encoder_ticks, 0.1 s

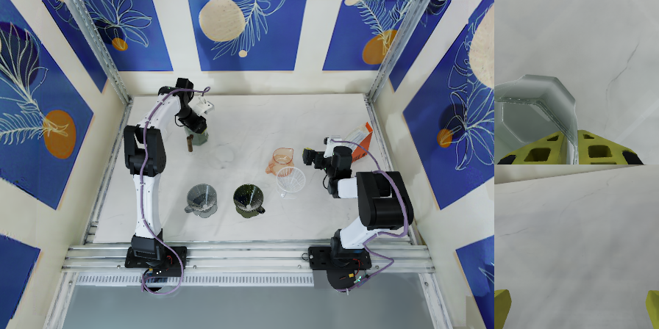R joints 1 88 22 41 -7 6, 386 -280 82, 89 14 -43, 8 -99 -14, 93. L joints -8 130 116 -61 15 32, 491 189 89, 19 -28 -94, -68 -73 8, 6. Camera -207 -15 950, 52 2 -85, 0 -100 -2
2057,3053,2301,2512,1967,2117,93,1952,3531,3368,1350,2215,2416,6

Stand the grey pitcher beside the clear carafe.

2057,3053,2301,2512,1967,2117,93,1951,3527,3364,1341,2222,2414,42
